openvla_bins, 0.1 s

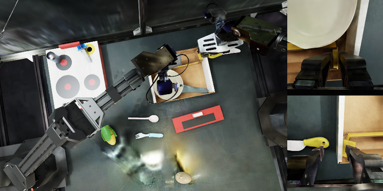R 243 -159 732, -7 9 99, -98 19 -8, 39. L 43 -117 758, -9 2 100, -98 18 -9, 7. Camera 767, 0 -7 -100

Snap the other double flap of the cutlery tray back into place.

125 129 130 128 128 128 161 128 128 128 128 128 128 0
